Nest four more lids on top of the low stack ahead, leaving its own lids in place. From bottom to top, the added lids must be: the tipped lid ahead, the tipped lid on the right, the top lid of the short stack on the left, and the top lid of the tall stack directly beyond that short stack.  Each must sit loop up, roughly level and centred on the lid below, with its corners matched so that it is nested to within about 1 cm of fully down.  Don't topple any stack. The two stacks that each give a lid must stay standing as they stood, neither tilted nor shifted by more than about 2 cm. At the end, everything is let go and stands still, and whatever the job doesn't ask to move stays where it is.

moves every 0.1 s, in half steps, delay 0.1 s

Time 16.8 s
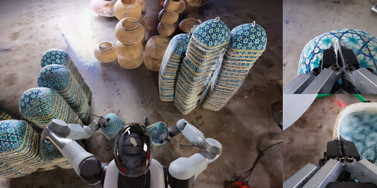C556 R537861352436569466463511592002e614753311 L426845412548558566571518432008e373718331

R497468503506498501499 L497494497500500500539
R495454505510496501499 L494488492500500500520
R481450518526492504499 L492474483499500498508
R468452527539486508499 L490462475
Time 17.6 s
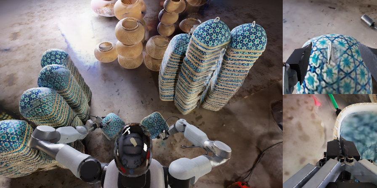C556 R529849363435575493450465579002e621746304 L424831403554557562574502433068e363710315

R443464539569476511499 L529384466471486445500
R450456541566480509499 L528384462469488445500
R454440550564482506499 L531378460471488445500
R459434549565482502499 L529376458470488447500
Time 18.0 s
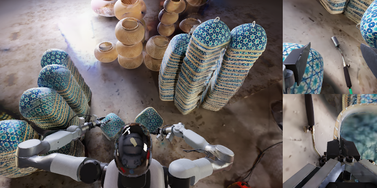C556 R519843373429568519443429541002e623746298 L429809394569546556572458446070e356708293

R459422556567482503499 L528394464478492457500
R459418556565482502499 L525414473484494467500
R454426558570482499499 L519444480489498479500
R446436558575480498499e482534506 L514462487495500486500
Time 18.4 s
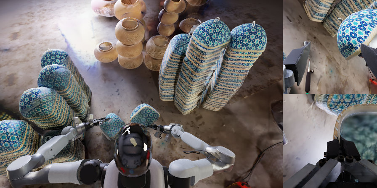C556 R512828386425553540441420494002e623747297 L433791387577535553560431459070e355713274

R432460549573476496499e467552516 L507482496498500493500
R432482549574478494499 L504492499
R423500551578476493499 L504496499
R416518545579474491499 L504496499
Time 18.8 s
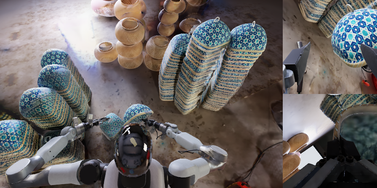C556 R497819398418529549444441441002e616756302 L434788386578533553557428461070e355714271

R418524545575476488499 L504498501
R426522547573478490499
R440518542560480491499
R451520539550484492499
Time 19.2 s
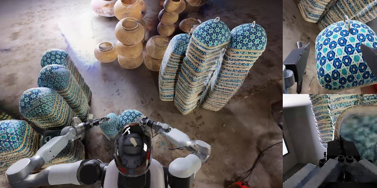C556 R479822405410508543456487411002e600767313 L435788386578532553557428460070e355713272

R467512531536490495499e436532523
R478512521524494496499e451530506
R497506514511500499499
R502502507
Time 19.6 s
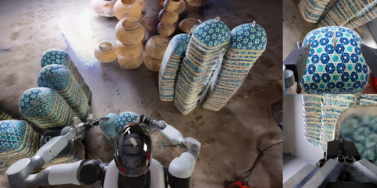C556 R472824410407502537464510407002e588773319 L435787386578532553556428460070e355713272

hold
hold
hold
hold
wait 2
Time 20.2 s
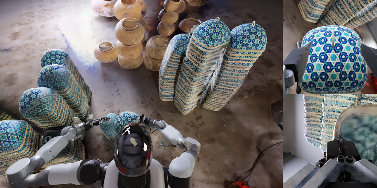C556 R473824411407503538463511408002e587773319 L435788386579532553556428460070e355713272

hold
L507504504500498500464
L514506510500498500464
L530514518499500498473
L540522529499500498491
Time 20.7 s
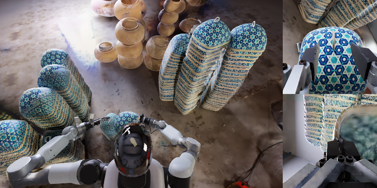C556 R473824411407502538463511408002e587773319 L437788388578532554556427461040e355712276

L549532535
L554536541498498500500
L546530530
L532526519
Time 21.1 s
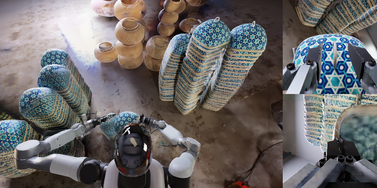C556 R473824411407502538463511408002e587773319 L448792396578530554555426461035e356707295

L515516512498500501465
L508508508500500500465
L500502506500500500476
L497502503500500500495
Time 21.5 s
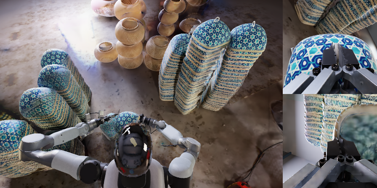C556 R473824411407502538463511408002e587773319 L452795398578531554555426462006e358706303

L495502503500500500496
L495502503
L495502503
L495502503
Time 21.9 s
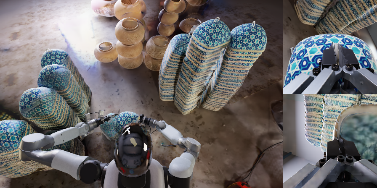C556 R473824411407502538463511408002e588773319 L452795398579531554555426462006e358706304

L495502503
L497502503
L498502501
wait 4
R500500500500500500540 L498500500
R500500500500500500540 L498498500
R502502500500500500540 L505494497
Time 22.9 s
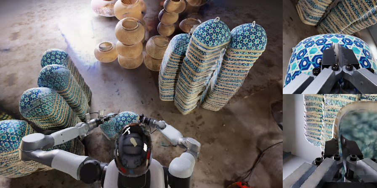C556 R473824411407502537463511408016e587774318 L451796398578531554556426462006e358706304

R502502500500500500524e492516483 L509494496
R508502500500500500511e496518476 L505490497
R517506498 L500486498
R538508487499506498500 L487478511503504503496
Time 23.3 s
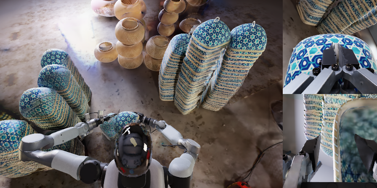C556 R473823411407501537463511408048e588775316 L450795398578531554556426463006e358706303

R558506482500508498500 L476472523506506508496
R577504472500514500511e551504430 L464474544516510519496
R587500473500522500511e555504413 L460482560524514529495
R589502473498526500508 L455494565532516545495
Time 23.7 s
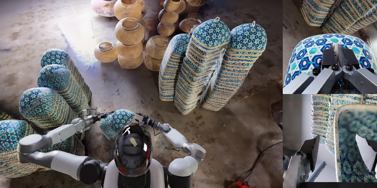C556 R486823408411502546455511411054e595775307 L444793404577536553562436454006e358705301

R583500476500526500500 L451504564537518557496
R556498481500518500500 L450510543536514554496
R533500484500510500500 L449518520530512551496
R514496493e500510469 L461524490521508540496
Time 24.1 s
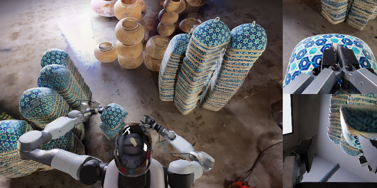C556 R501824404420502559441510420059e604773295 L431795416565552556573478436006e359702304

R505500495e494514476 L475520477515504531496
L493518478507504514495
L508512485503504503496
L510504492
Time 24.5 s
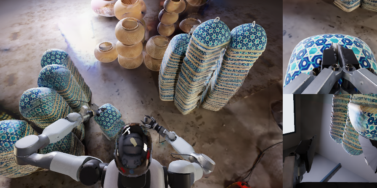C556 R502823404420501561440510421059e604774292 L424799414556557560574498433006e357703298

R499504498 L508504492
R500502498 L510500494
L510500494
L510500494
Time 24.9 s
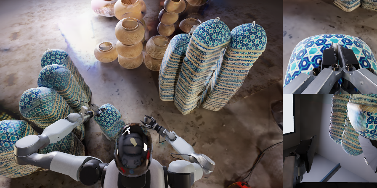C556 R502823404420501560440511421059e603775291 L424799414555557561574499433006e357703299

L510500494
L510500494
L507500498
hold
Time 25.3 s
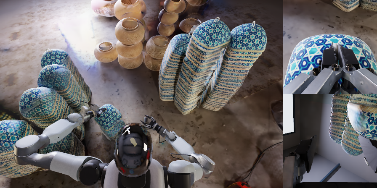C556 R502823404420502560440511421059e603775291 L425799414556557560574499433006e357703299

hold
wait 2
L500510500
L500518500498498500496
L496540499
